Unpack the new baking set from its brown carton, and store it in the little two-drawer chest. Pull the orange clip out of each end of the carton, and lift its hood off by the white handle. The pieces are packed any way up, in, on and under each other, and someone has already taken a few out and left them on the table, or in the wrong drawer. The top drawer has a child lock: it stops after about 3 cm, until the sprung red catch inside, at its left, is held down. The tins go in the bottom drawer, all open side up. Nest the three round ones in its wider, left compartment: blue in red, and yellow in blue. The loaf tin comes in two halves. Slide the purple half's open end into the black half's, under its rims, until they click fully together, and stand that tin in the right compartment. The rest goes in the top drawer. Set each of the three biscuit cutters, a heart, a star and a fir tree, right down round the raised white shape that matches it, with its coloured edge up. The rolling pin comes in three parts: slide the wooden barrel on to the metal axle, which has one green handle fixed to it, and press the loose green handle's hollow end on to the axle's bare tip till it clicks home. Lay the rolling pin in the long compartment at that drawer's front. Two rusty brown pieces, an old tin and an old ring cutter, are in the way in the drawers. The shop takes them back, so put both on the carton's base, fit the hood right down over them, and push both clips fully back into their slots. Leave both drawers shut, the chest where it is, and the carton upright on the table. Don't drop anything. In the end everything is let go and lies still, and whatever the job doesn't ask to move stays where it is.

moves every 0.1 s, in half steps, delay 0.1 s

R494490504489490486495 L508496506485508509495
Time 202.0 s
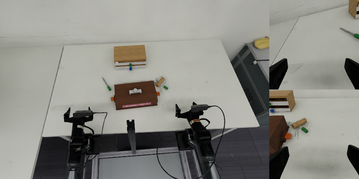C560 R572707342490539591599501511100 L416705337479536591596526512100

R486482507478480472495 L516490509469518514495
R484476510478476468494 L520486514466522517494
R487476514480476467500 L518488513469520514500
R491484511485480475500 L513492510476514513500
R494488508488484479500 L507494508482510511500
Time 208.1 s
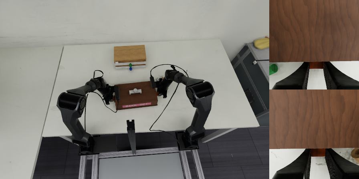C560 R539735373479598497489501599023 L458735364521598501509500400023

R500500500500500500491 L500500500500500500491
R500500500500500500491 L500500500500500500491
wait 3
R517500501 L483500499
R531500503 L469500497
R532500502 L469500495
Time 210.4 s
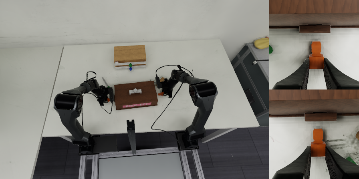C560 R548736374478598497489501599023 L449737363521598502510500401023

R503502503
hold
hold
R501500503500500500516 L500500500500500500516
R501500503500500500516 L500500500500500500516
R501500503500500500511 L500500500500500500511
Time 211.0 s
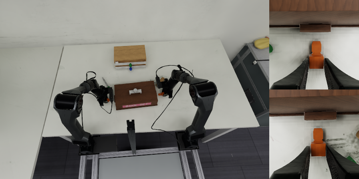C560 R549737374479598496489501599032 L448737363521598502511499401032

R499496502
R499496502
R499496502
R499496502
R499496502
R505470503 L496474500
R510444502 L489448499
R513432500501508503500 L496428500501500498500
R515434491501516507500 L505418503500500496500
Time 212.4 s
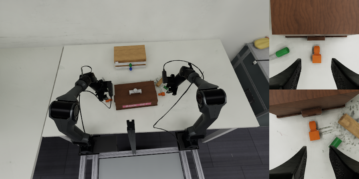C560 R553722374469595507508496600038 L455718364530595504511501401054

R504474491504540524500 L580448508499500482508
R504474491504540524500 L583454507499500482512
R504472491505540522500 L584458508500498480508
R506474492505540522500 L586468509500498480512
R508474493505540522500 L588474510500498480509
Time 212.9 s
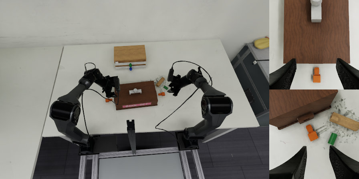C560 R555716373459589521534494594038 L471709366542591505510501401073

R508474493506540525500 L589482512499498482509
R506472492506540525500 L590486515500498480505
R506472492506540525500 L591490518500498480500
R507472494506538525500 L594492517501498478500
R509472495506540525500 L567494513500498485500
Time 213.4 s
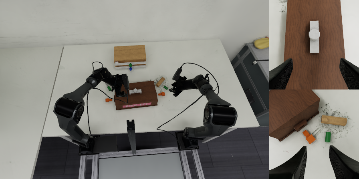C560 R557711372454582535555495583038 L486707367552585505510500400082

R510472493506542525500 L537496510500498491500
R505480494502532519500 L516496508
R502490496501518512500 L510498507
R499498497499508506500 L508498506
R497502497498506504500 L508498506
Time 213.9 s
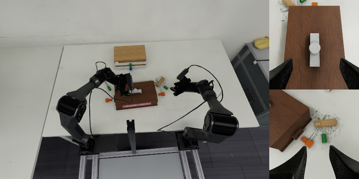C560 R558707372454575547571499571038 L492707368556583505510499401082

R497502497 L507498503
R497502497 L505498503
R497502497
R496500498
hold
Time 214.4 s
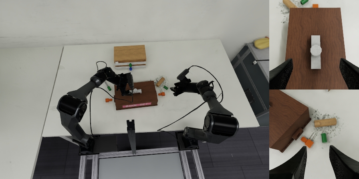C560 R558707371454575548572500569038 L492706368556583505510499401082

hold
hold
L513518501502498501491
L523532502502498501491
L524536500500498500482
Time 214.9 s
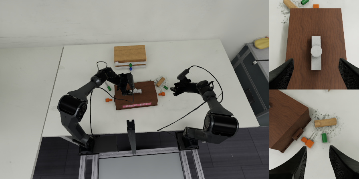C560 R558707371454575548572500569038 L494707369556583506511500401076

L519538498497500501482
L513536495499500502482
L511534494499502502484
L507526494499502502490
L505522494
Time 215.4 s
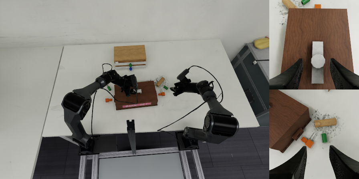C560 R558707371454575548572500569038 L498713370556582507512500401045

L505522494
L507522494
L507524494
L505522494
L501518494
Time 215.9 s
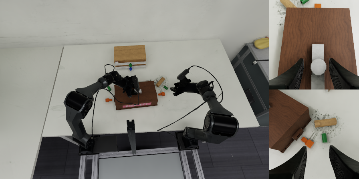C560 R558707371454575548572500569038 L500716370556582507512500401044

L496512494
L494510493
L494508493
L494510493
L494510493
L496508494
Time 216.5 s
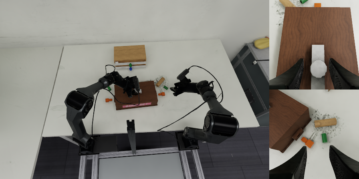C560 R558707371454575548572500569038 L501717370556582507512500401044

L497504497
hold
hold
hold
L500500500500500500460
L500500500500500500460
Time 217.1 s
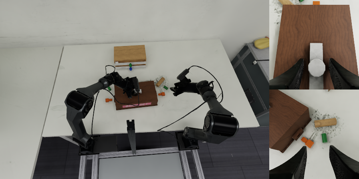C560 R558707371454575548572500569038 L500718369556583506511499401029

L500500500500500500472
L500500500500500500477
L500500500500500500477
L500500500500500500477
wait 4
L500480500
L500460500
L500436500
L499414502
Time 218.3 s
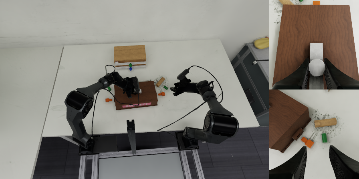C560 R558707371454575548572500569038 L500716369555584505511498401024

R471502491498504499515 L492390503503496497490
R442502482496510498515 L483376503506492496490
R449504481496510498509 L481404502506490496490
R473504487496508498500 L480436504503490497490
R492504494 L482464505503492497490
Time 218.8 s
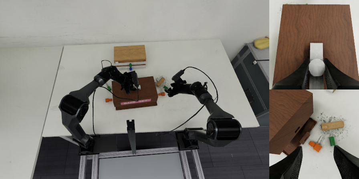C560 R550706369456575548575501567053 L498702368555583506514498401024

R494504495 L483472508503492497490
R492504494499502497506 L478470505505490498490
R488506492497504497506 L474472503503488497490
R478506490497506497510 L459472503503484497490
R471506487497506497508 L447470504505480498490
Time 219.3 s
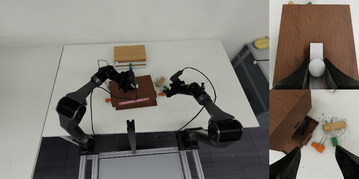C560 R547706368457576549576501565060 L494700368554584508519498402024

R468504488497508497511 L445470505505478498490
R466504487497508497508 L446472508505476498490
R466504489497510497511 L447474509505476498490
R467502491497508497507 L446474508505476498490
R467500491499508497509 L446474508506478496490
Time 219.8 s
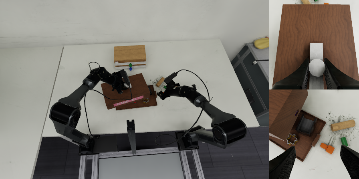C560 R539707365461579548579502561079 L482699368552584516533497406024

R465498495499508497506 L446476508508478497490
R462496496501508498509 L446476508507478499490
R461496498501508498506 L447476509507478499490
R460498497499508497500 L447476509505478498490
R460498497499508497500 L446478506505478498490
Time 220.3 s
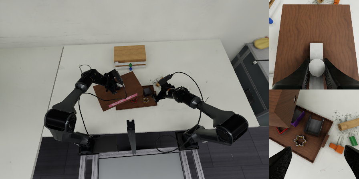C560 R532707362465580549582502557089 L472698368550584522544497410024

R458498496499508497500 L446478506505480498490
R459502492498508495500 L447480504505480498490
R476504495498506495500 L430480503505474498490
R491504500498504495500 L415482503505468498490
R503504503 L401484500505464498490
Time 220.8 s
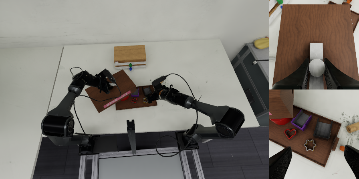C560 R524707360467580550585502553089 L460697369545584530558498418024

R503504503 L396484501505462498490
R503504503 L394486500505462498490
R502504505 L394488500504462500490
R501502503 L394492500504464500490
L394492500504464500490
